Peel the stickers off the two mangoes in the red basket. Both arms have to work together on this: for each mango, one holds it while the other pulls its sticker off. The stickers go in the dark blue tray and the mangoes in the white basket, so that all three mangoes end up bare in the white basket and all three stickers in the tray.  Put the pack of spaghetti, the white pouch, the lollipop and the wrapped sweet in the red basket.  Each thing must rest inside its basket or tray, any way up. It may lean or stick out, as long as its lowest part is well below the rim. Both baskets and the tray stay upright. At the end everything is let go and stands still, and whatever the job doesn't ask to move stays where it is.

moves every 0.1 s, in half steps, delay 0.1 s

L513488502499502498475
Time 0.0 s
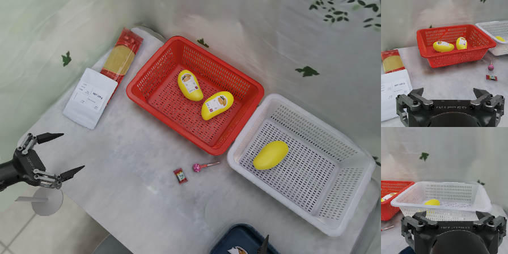C572 R558651235542529586590502456102e486624090 L430649290564559550561500421102e341600173

L526474500498504497475
L558472518500508496481e473516571
L582482536499508494495e470530611
L583496538498508497500
L568506538498504497500
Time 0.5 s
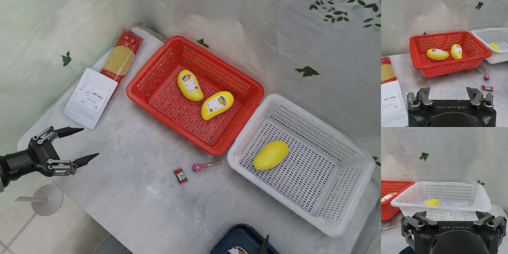C572 R558651235542529586590502456102e486624090 L442645294568558546558497418077e337604188

L585512549498504497500e500534625
L604518560497506495500e505530659
L609524562499506498500
L604532560
L596532548499502506500e537506639
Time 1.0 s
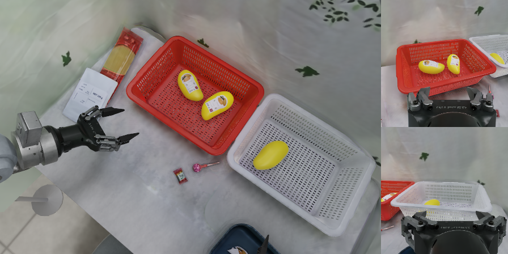C572 R558651235542529586590502456102e486624090 L466648308571556543555494417077e341614220

L586534543500500507500e540496628
L579536536503498508500
L577538530502496511500
L574538524501496513500e561494598
L570536525504496514500e565490594
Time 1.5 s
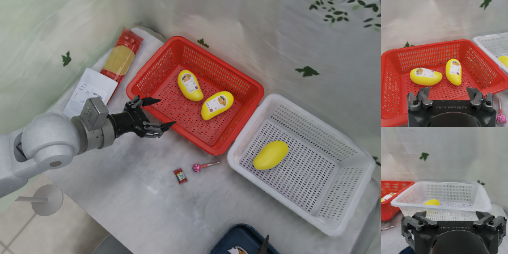C572 R558651235542529586590502456102e486624090 L488656318566560545557499418077e355617248

L570542522505494516500
L574546517503492517500
L572546514504490518500
L564546516507490519500
L550538509504494514500e577494544
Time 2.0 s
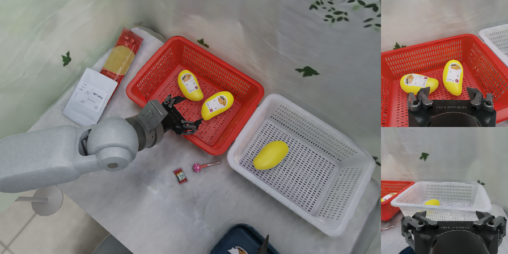C572 R558651235542529586590502456102e486624090 L506665323553566552562511423077e375617267

L535530507502494511500e558492532
L515514509503496508500
L507506500
L496504505
hold
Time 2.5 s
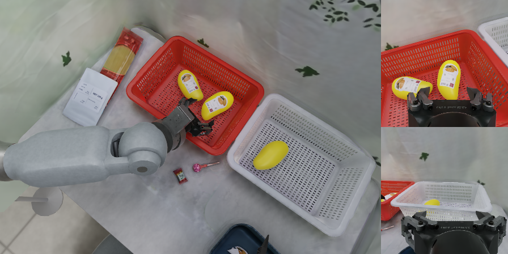C572 R558651235542529586590502456102e486624090 L513670324547569555564516425077e386616273

hold
hold
hold
L506512506
L512524511502500503500
L523548526503500508500e537488522
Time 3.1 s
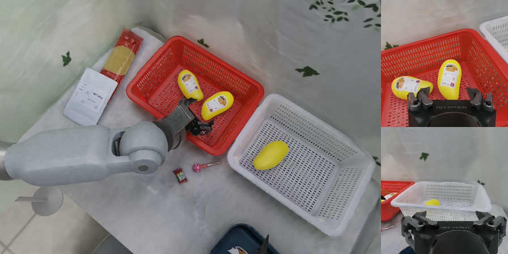C572 R558651235542529586590502456102e486624090 L513671325547569555564517425077e388616274

L531564535504502510500e550482528
L522554538503500508500
L512540528
L508516516e513488513
L501506506e503486512
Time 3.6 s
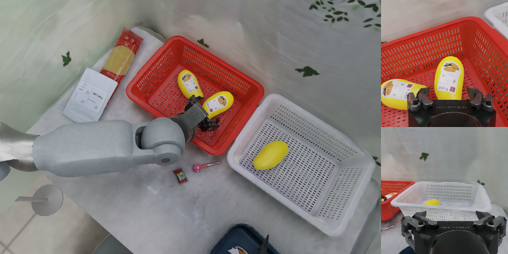C572 R558651235542529586590502456102e486624090 L519682331544571556562521425077e396615277

hold
hold
hold
hold
R492488510504494491463 L500500500502500499460
R486474518506490482463 L500500500502500499460
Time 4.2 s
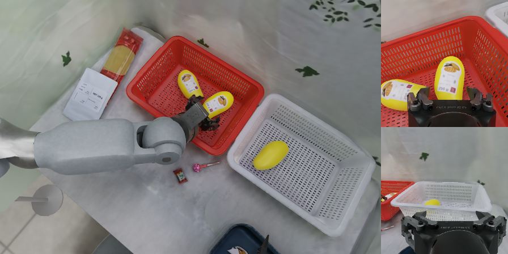C572 R557650236542527587590501456098e487624090 L519683332544570556562521425072e397613279

R457474541508480467473 L500502500500500500460e502478518
R433472563514472454491e552508503 L499502498500500500460e502470522
R411488581512464450500e567522520 L499494498500502500460
R404494593507460446500 L499488498500500500460
R429496601489456452500 L498458497506508499490
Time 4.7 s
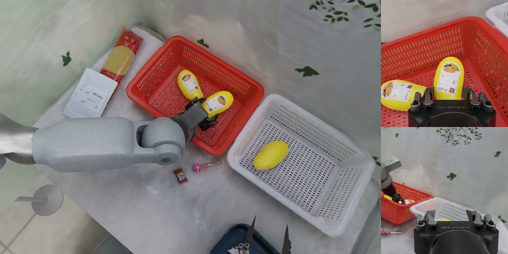C572 R543644250527506596592470476066e498627092 L518682332544570556562521425057e396609281

R454500604471454461500 L500430493511518495490e465438534
R489486592464462468500 L499410487520534495490e443416538
R501484582459468476500 L501406476526546493490
R510482565463474483500 L514416465529552494490
R516482556471480487500 L529418463529554494490
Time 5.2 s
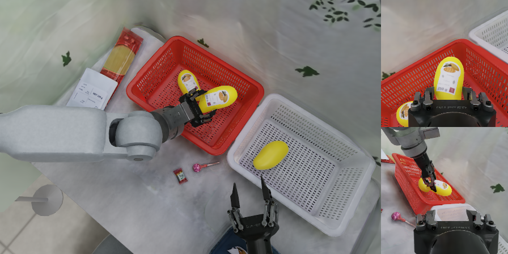C572 R534646272496533594582447522066e526634111 L518664330561559553541534415057e385596286

R512492538479488492500 L539434452529556501490
R510494527487492494500 L537450446527556509490
R503498512493496497500 L537472430524556520490
R505500504 L533482428524556527490
L532492419523554533490
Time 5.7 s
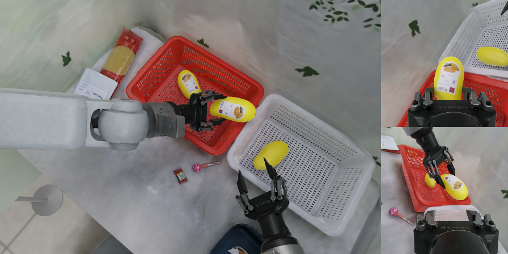C572 R536644279491546588577447536066e540633126 L527652316577556531491557418057e382583291

Re488508503 L529496418522552536490
Re486510504 L523500424519546535490
L518502435517540532490
L510504456512528523490
L506504472508520516490
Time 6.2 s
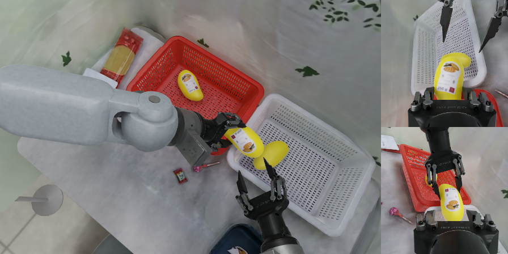C572 R536644279491546588576447536066e539634126 L534652298566574513444560443057e396571296

L498504489503510508490
hold
L494504501
L494504499
L494502499
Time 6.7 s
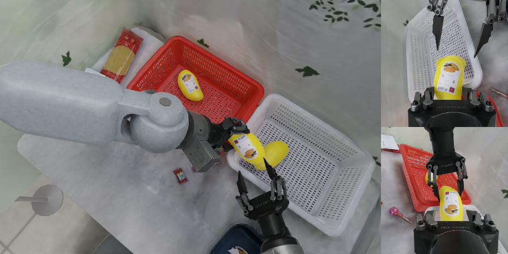C572 R536644279491546588576447536066e538634126 L535652295563577511438559448057e400568297

hold
hold
hold
hold
hold
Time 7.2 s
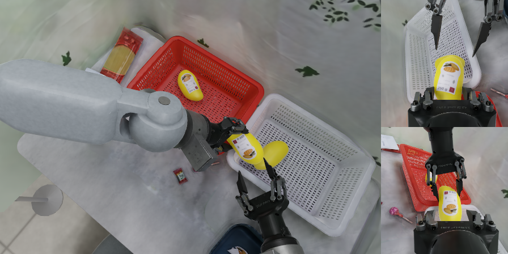C572 R536644279491546588576447536066e538634127 L534652295563577511438558448057e400568297

hold
R500508514499500503500
R499518529499500506500
R500520538
R500520538500498504500
R500516531
R502514522
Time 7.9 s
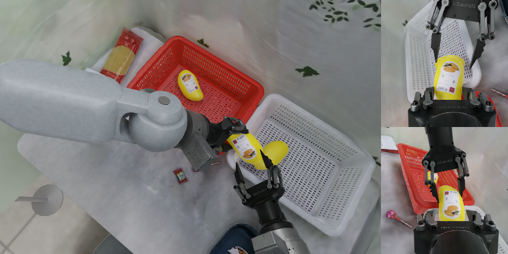C572 R536649285488547588578450537066e537636132 L534652295563577511438558448057e400567297

R501504513e491508515
R501498506e491506508
R502496503
hold
hold
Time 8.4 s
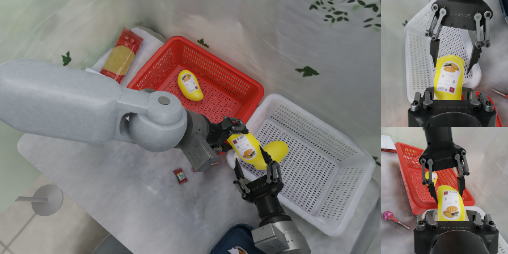C572 R536650287488546588578450537066e536637135 L534652295563577511438558448056e400567297

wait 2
R500498500500500500460
R500500500500500500460
R500500500500500500460
R500502500500500500460 L502500496
R500502500500500500460 L502500496
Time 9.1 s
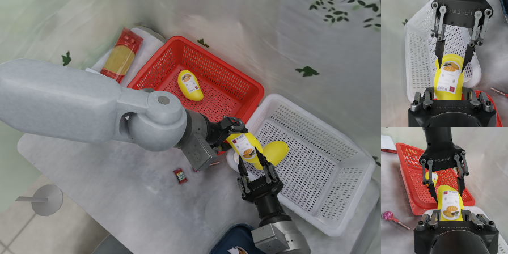C572 R536650287488546588578450537043e536637135 L534653296563577511438558448056e400567297

R500500500500500500460
hold
R499498498
R499494494
R497490492
R493484488
R489478486
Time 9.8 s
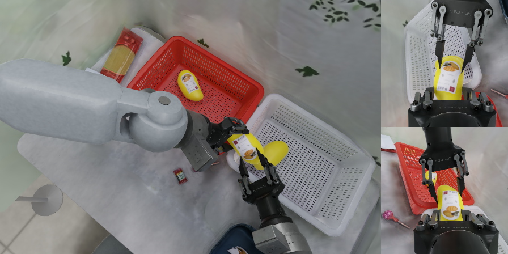C572 R536649286489546588578450537043e536637134 L534652295563577510438559448056e400567297

R487468480e489504490 L498502504
R489464474e488504489 L498500504
R490474485 L498500504
R495488496 L498500504
hold
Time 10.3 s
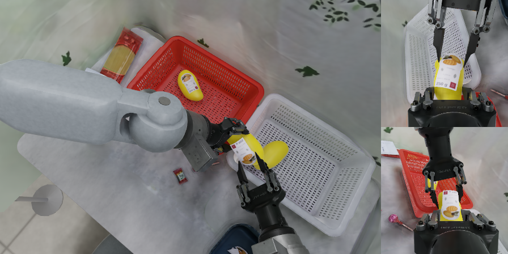C572 R534643283488546588578450537043e534637131 L534652295563577510438558448056e400568297

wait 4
R503496479499504510490 L510494501496496500490
R508492460498508520490 L518488503492494498490
R516512427498510527490 L556492507482490494490
R518528404498512534490 L582506510475486494490
R524558384492514529490 L607526513474484493490
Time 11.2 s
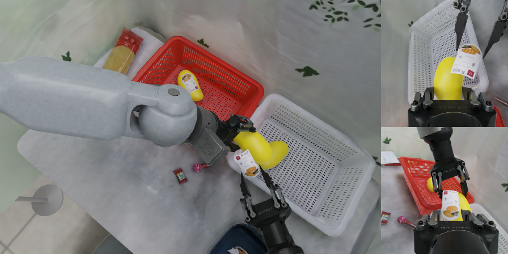C572 R536643272485544588587463533043e529637123 L541652295564577506442554439056e406570297

R525568378488516522490 L619538520471482492490
R523574375486516518490e434466398 L623552515472480494490
R524570376483516515490 L622554518474478495490
R524572376481516512490 L617562503476478496490
R524570379480516510490 L610568495477478498490
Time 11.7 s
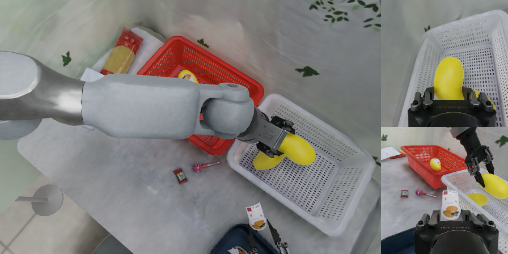C572 R542660242488552585596483523043e514630098 L572662294568573497455539420056e432582291

R522572387481516512490 L585576489481482500490e592564436
R521572397481516512490 L562576494486482500490e575558435
R517576414479518511490 L530568507491486501490
R512576429479518511490 L511552507496492500490
R507562458483514511490 L502526511
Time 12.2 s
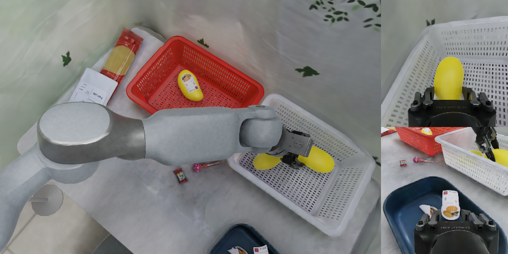C572 R547678217495565576599495511043e504621085 L589678290569572496465529411056e451594278

R504552481486512508490 L500512504
R502526499493506504490
R499506503
hold
hold
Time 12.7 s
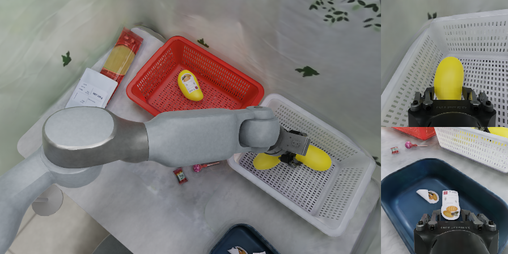C572 R548686213496571570600501505043e503621085 L589681292569572497467528410056e452596277

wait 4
R499498503500500500518 L500500500500500500516
R499500503500500500518 L500500500500500500516
R498500501500500500516 L500500500500500500514
R500500500500500500505 L500500500500500500505
hold
